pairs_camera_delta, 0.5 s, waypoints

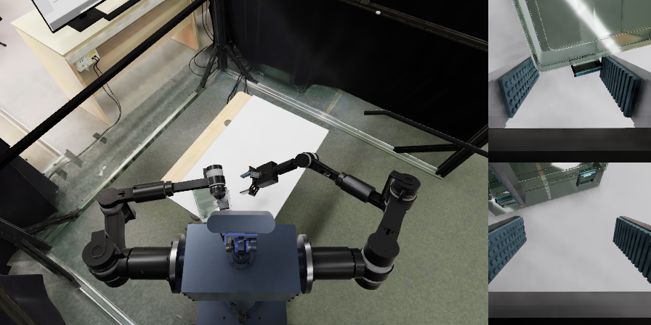R -10 107 1429, -71 33 62, 2 -87 49, 78. L -73 207 1410, 6 30 95, -16 -94 30, 58. Camera 1366, 0 -50 -87

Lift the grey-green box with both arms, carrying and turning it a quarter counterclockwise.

R: position x=+13 y=-4 z=-3 rotation rx=+0.0 ry=-0.1 rz=-0.1 grip=+1 | L: position x=+7 y=-18 z=+10 rotation rx=+0.1 ry=-5.7 rz=-10.3 grip=-5
